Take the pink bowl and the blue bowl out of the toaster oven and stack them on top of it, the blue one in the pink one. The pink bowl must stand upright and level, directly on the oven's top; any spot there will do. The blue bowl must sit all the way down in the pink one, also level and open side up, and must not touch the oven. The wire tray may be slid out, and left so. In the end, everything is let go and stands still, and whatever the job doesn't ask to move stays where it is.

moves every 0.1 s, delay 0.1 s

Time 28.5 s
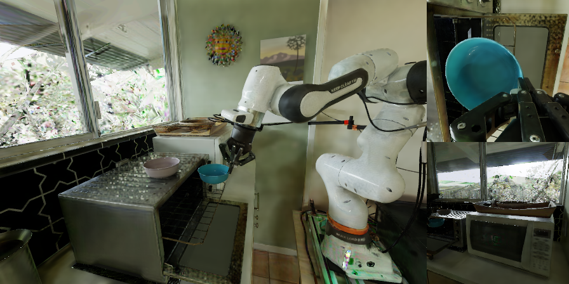C513 R511555385468594508592533478003e651491394

R488438481500501497498
R485445480499501496498
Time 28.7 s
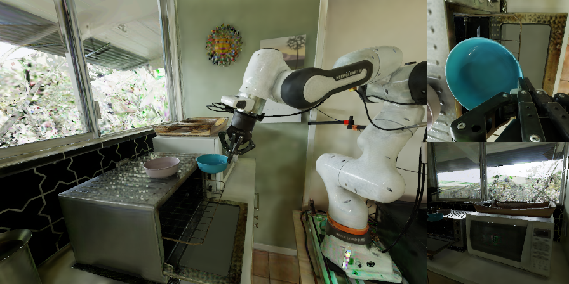C513 R509545383466594508591535478003e651491394

R487460483499501495498
R489470485499500495498
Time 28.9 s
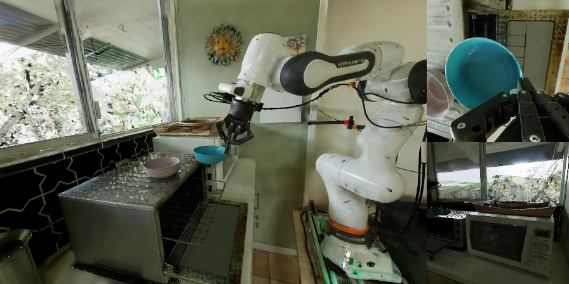C513 R507538381466594509591535478003e648489393

R494483488499500495498
R499490490499500495498
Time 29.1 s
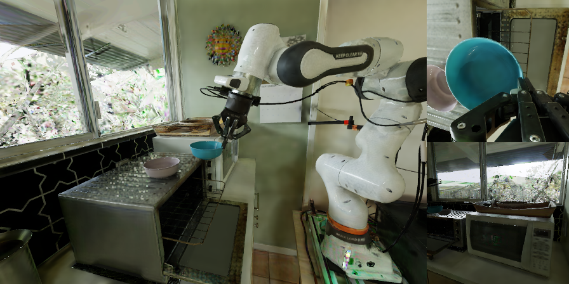C513 R505535381467594509591534478003e645488392

R503494491499500496498
R505495491499500496498
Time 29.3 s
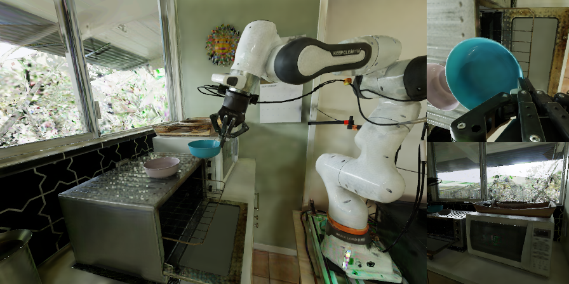C513 R504534380468594509592533478003e644488392

R506495491499500497498
R506495491499500497498
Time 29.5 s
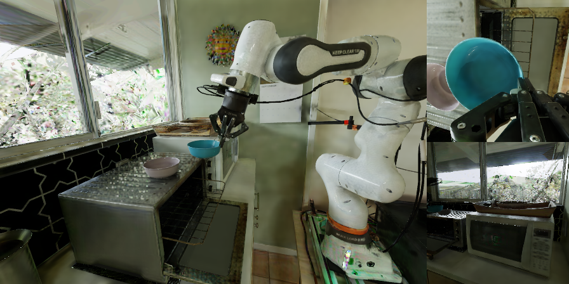C513 R504534380469595509592533477003e644487392

R505495493
R502497497
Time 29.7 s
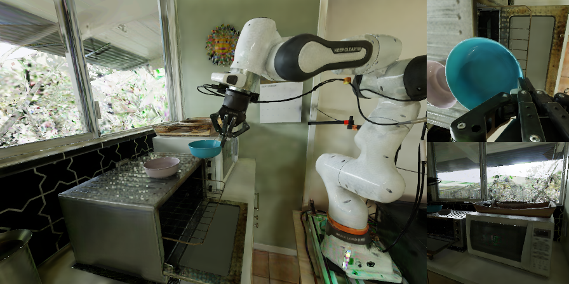C513 R505534379469595508592532478003e644487392

hold
R499501503
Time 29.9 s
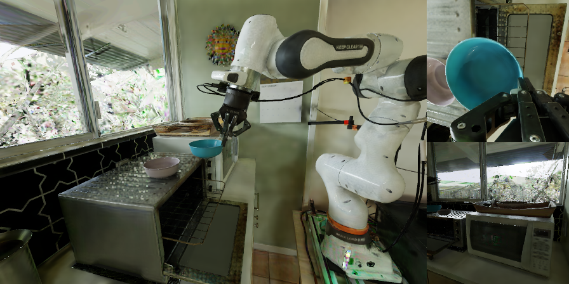C513 R506533378470595508592531477003e643487391

R499501503
hold
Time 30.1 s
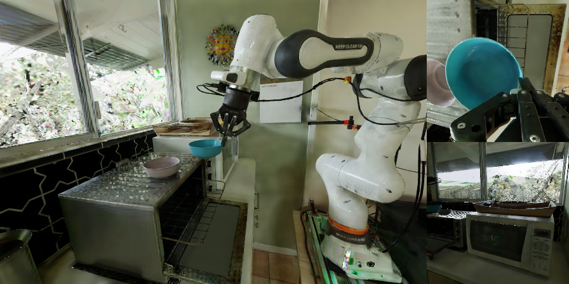C513 R505533378471595508592530477003e643487391

hold
hold
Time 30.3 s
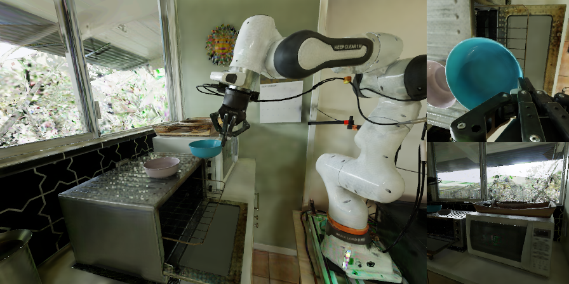C513 R505533378471595508592530477003e643487391

hold
R495500499
R488500498
R473501497
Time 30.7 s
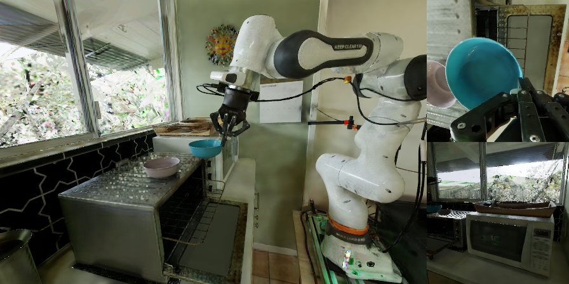C513 R505533378471595509592530477003e642487390

R460502495
R461502495
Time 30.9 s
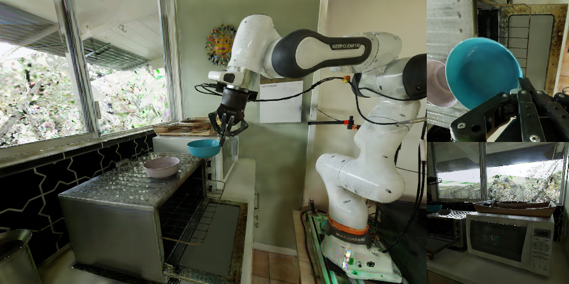C513 R502533378471595509592530477003e639486390

R454503495
R450502495
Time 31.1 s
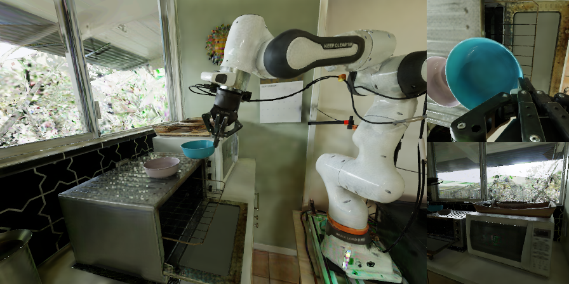C513 R498534377472595509593530477003e635485389

R445501495
R456501496
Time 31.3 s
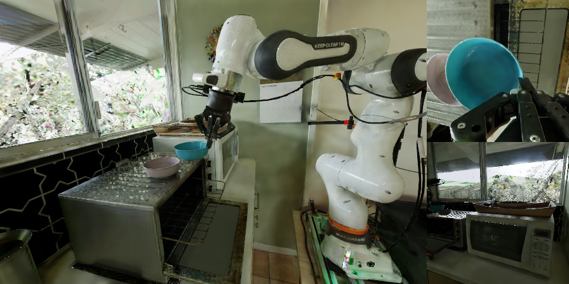C513 R491534376472596509593530477003e628483388

R454503496
R453504496
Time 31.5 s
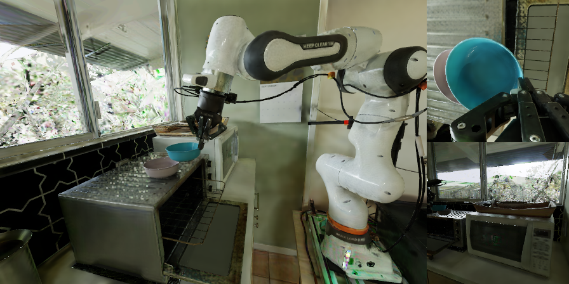C513 R485535375472596509593529476003e623482387

R455503497
R458508497
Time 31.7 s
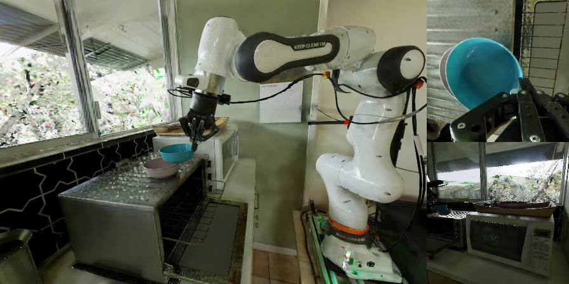C513 R481535375472596509593529476003e619482386

R464511498
R470513499
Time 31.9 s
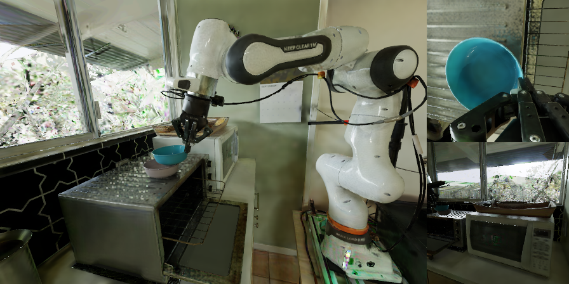C513 R475537374472596509593529476003e613482385

R478509500
R484509500
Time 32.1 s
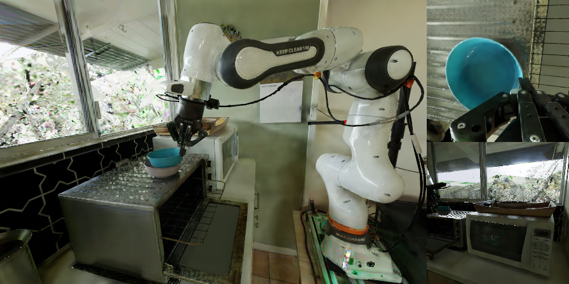C513 R472539374473596509593529476003e610482384

R489508500
R492508500499498502498
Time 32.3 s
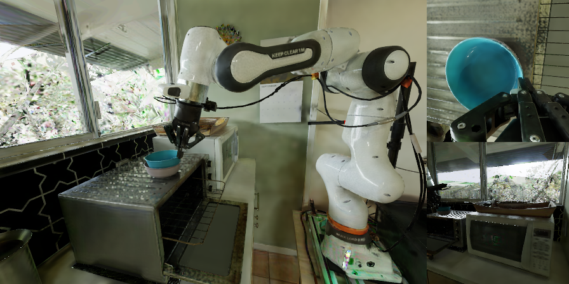C513 R470541374473596509593529476003e608482384

R493509500499498502498
R493509501499498503498
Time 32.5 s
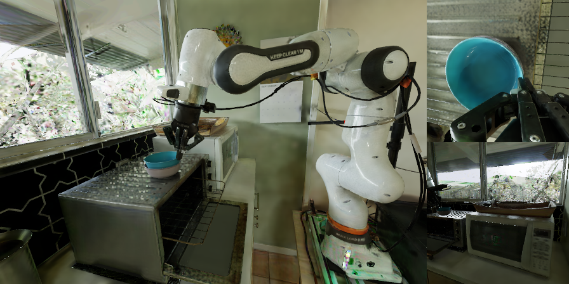C513 R470542373473596509593528477003e608482384

R494510501499499503498
R495511501499499503498
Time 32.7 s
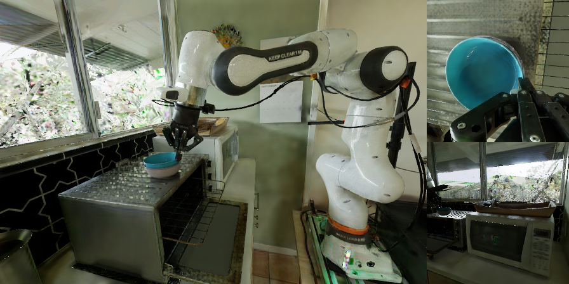C513 R469543374473596509593528477003e607483384

R497510500
R497507500
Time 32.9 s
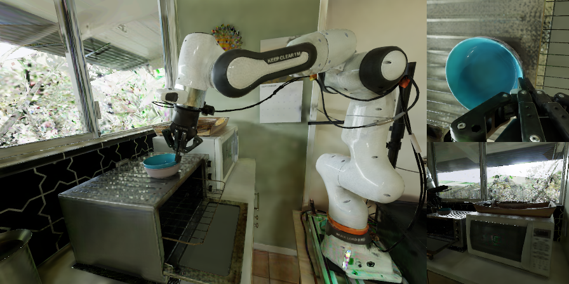C513 R469544374473596509593528477003e607483384

R498505500
R498504500
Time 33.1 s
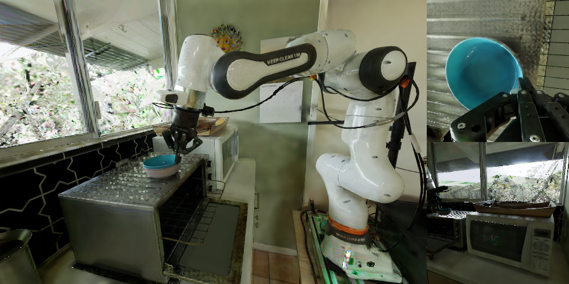C513 R469544374473596508593528477003e607483384

R498504500
R498504500
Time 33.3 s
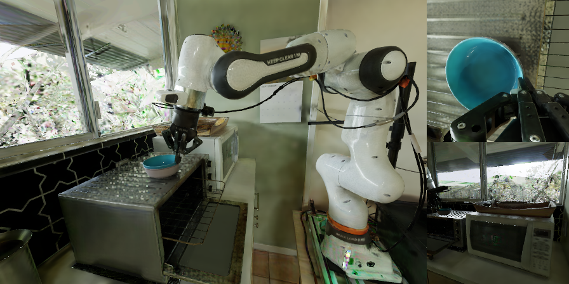C513 R468545374472596508593529477003e607483384

R500503500
R502503500
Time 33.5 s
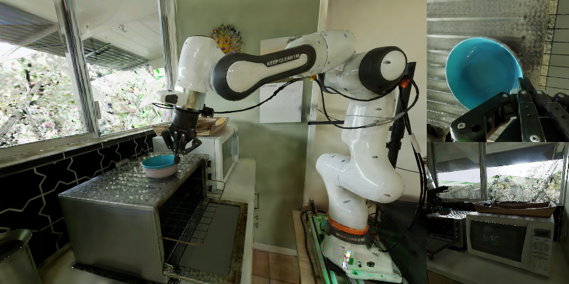C513 R468545374471595508592530477003e607483384

R503502499
R504502499
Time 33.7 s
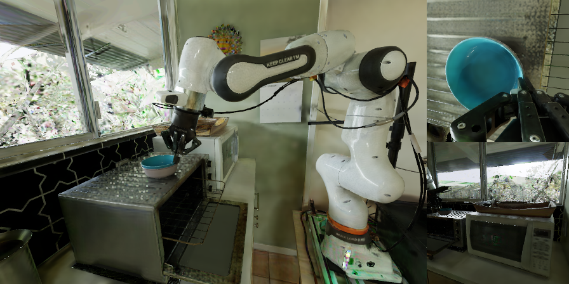C513 R467545374470595508592531477003e607483384

R504502499
R503502499
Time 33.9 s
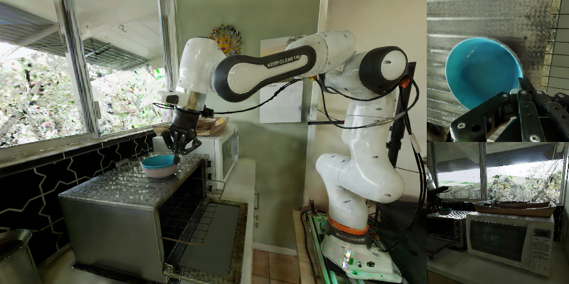C513 R468545374470595507592531477003e608482384

R503502499
R502502499
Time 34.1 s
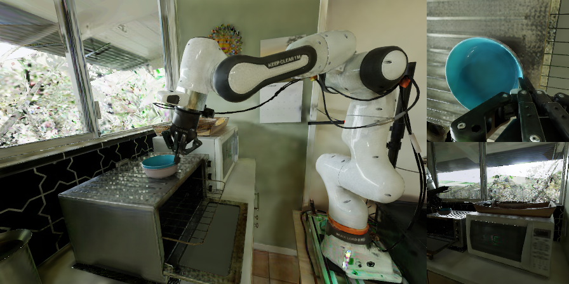C513 R468545374470595507592531477003e608482384

R501501500
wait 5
R501501500501500499530
